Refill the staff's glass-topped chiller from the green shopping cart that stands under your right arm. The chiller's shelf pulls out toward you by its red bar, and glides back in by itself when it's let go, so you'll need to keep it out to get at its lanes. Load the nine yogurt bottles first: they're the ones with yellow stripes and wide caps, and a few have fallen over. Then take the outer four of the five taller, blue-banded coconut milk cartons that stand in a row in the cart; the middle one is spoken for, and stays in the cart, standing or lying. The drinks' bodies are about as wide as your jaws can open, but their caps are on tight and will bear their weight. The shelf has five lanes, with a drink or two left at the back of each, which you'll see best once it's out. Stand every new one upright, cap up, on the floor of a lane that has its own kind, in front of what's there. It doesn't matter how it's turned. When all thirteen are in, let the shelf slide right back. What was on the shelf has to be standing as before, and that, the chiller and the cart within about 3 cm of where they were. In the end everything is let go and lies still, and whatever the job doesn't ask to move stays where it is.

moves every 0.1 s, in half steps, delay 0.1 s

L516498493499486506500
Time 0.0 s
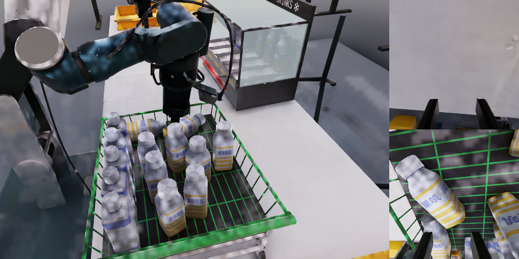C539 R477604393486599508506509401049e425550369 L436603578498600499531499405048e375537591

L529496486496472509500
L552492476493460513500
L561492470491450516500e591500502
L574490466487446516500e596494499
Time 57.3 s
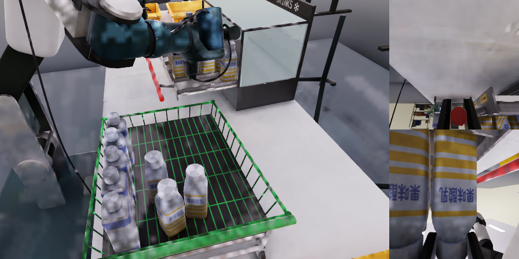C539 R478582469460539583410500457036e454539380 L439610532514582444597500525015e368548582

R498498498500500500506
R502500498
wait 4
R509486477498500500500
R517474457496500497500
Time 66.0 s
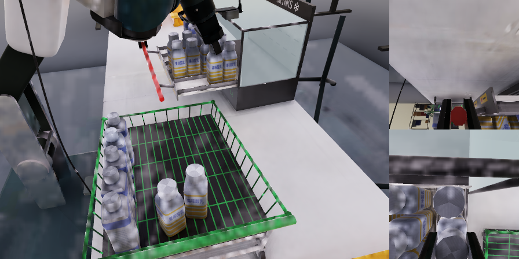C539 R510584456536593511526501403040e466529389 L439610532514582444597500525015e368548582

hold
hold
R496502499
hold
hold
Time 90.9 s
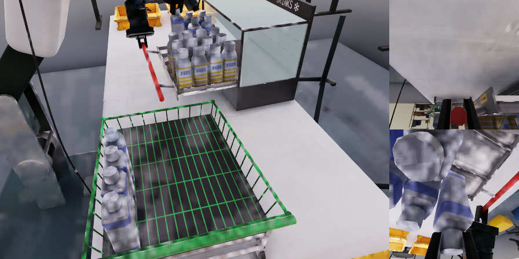C539 R476574526480594528419501441026e470521447 L439610532514582444597500525015e368548582

R500524500
R500516498
R500508498498500500514
R498504498498500500511
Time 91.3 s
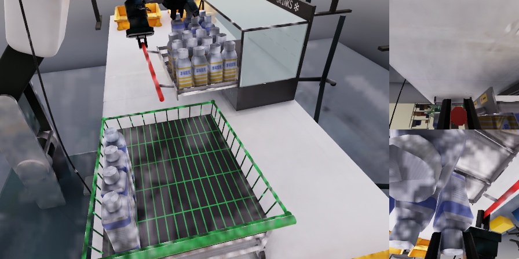C539 R477578526480594528419501441026e470523447 L439610532514582444597500525015e368548582

R498502500498500500508
hold
R500504498
R501504496
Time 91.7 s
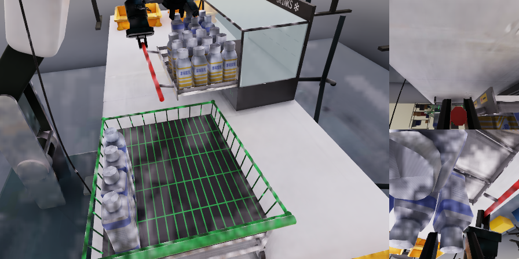C539 R476578526480594528419501441035e470523448 L439610532514582444597500525015e368548582

hold
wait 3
R503472495
R506446489
R506428469
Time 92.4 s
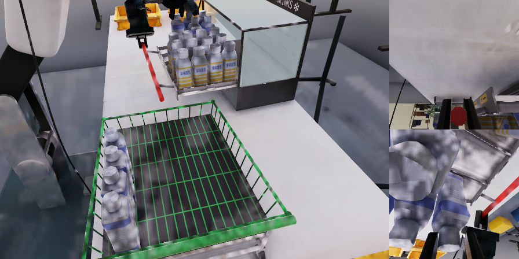C539 R477575525480594526419500441035e471521446 L439610532514582444597500525015e368548582

R503426444
R496454409500498498500
R489482385498498498500
R483502372
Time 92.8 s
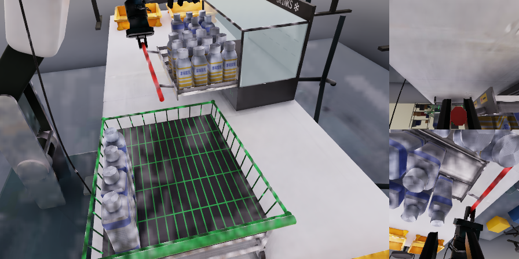C539 R476564511481595526420501440035e475518433 L439610532514582444597500525015e368548582

R481506374498498498500
R479510373496498497506
R479508373496498497506
R481508374496500497505
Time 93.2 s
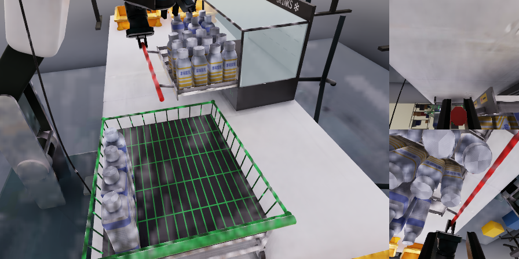C539 R472565484482596524421501439038e474520408 L439610532514582444597500525015e368548582

R481508374
R481508374498500500500
R481508374496498497500
R481508374
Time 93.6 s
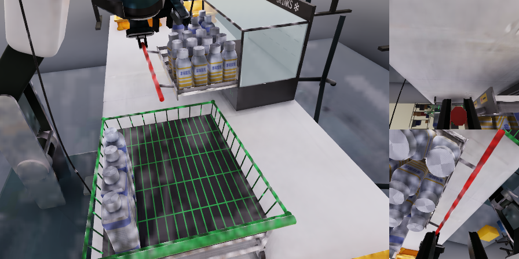C539 R468567458484596521421500438041e465516383 L439610532514582444597500525015e368548582

R479510373
R479510371496502499506
R477508371495500497506
R475508370
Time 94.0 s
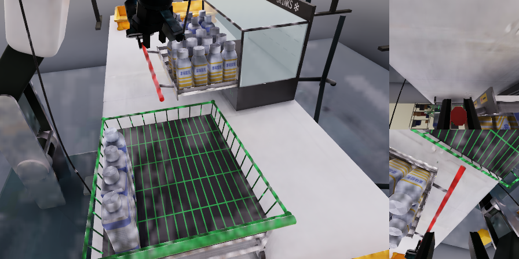C539 R464569433485597521422501437045e446499364 L439610532514582444597500525015e368548582

R474508366494502499500
R473508364492502500500
R472508366494502501500
R473506370
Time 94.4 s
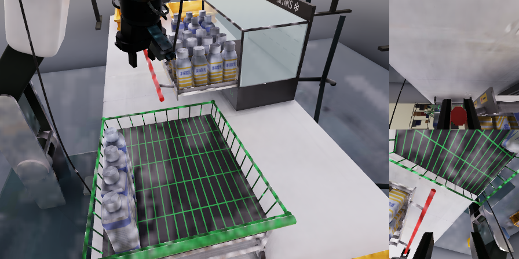C539 R458570407485597518424501435047e427469365 L439610532514582444597500525015e368548582

R473504372e456462517
R473504374498502498500e463478511
R471506372
R471510380496502499500
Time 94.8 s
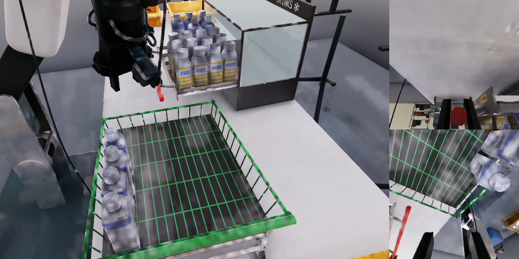C539 R452571380486597518425501434047e419462368 L439610532514582444597500525015e368548582

R472516386
R476530428
R479542463498500498500
R490528488
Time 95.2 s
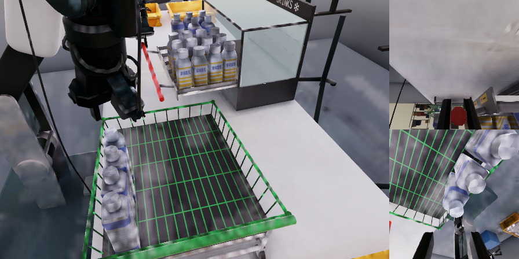C539 R447576362486598516424500435047e416465366 L439610532514582444597500525015e368548582

R497508495
R504500499
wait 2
R502526502500488500500
R499550506500474500500
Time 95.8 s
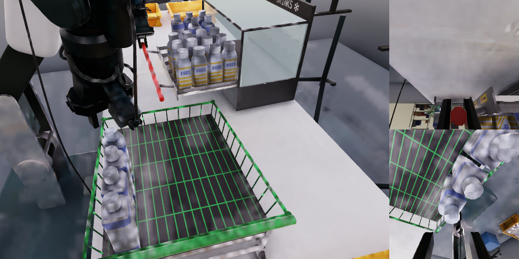C539 R446579360487598515426500433047e418467365 L439610532514582444597500525015e368548582

R492558509502482500500
R491556506502494500500
R493540503
R496524501
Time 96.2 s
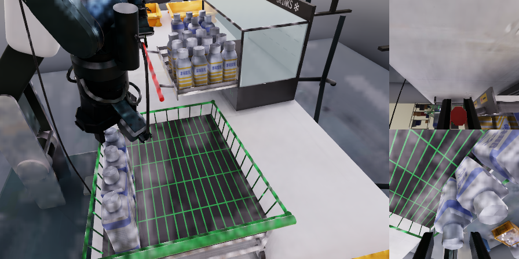C539 R445590362485598514433501426047e422472362 L439610532514582444597500525015e368548582

R498508500500500502460
R498500498500500502460
R502498498500500500467
R502500500500500500475
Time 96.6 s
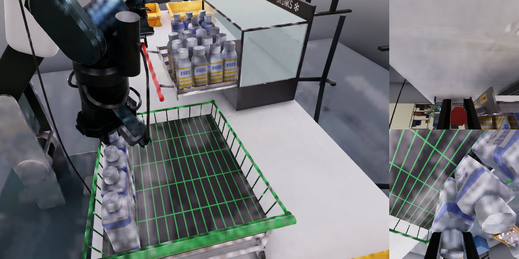C539 R444592362484598514433500426026e423474361 L439610532514582444597500525015e368548582

R502500500500500500475
R502498500500500500475
R502470500
R504442501
R516426520
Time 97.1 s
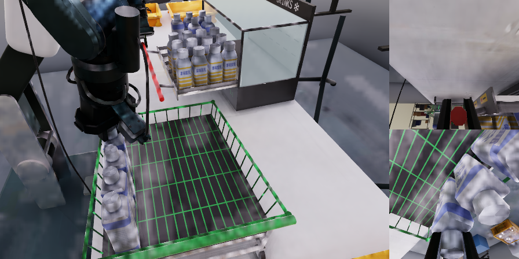C539 R444588362484598514433500426026e422472362 L439610532514582444597500525015e368548582

R526420542498502498490
R543438578
R555458601500502498490
R558476616
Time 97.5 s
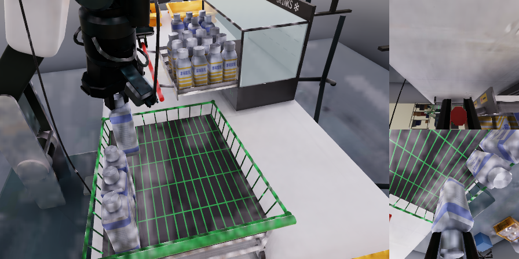C539 R451574373485598514431500428026e419465366 L439610532514582444597500525015e368548582

R556484616500500500490
R557486620
R557486620502498498490
R555486621502500498490
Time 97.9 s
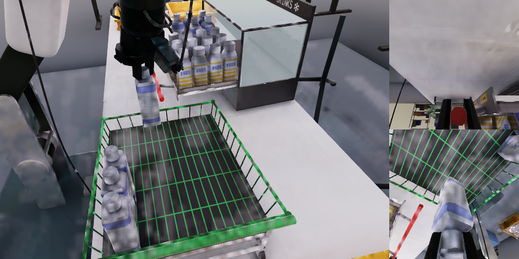C539 R463571396485598514429499429026e427472365 L439610532514582444597500525015e368548582

R552486623
R539488628
R525488638505500497490
R498488638
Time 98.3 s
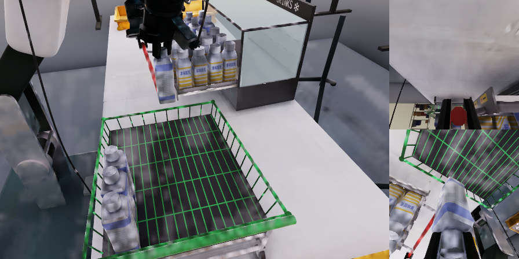C539 R471569421485598513428498431026e443497362 L439610532514582444597500525015e368548582

R480490637505496497490e591596576
R465492632502494498490e584574591
R459494630
R459494628
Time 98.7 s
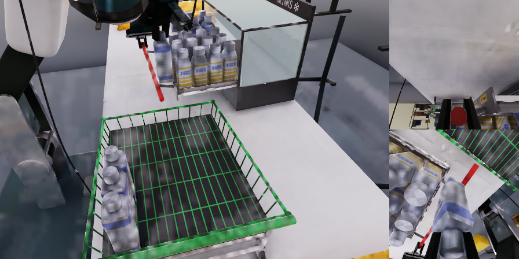C539 R467568448485598514427499431026e461516377 L439610532514582444597500525015e368548582

R460496627
R464496627e554500625
R464498627e543486629
R466498628
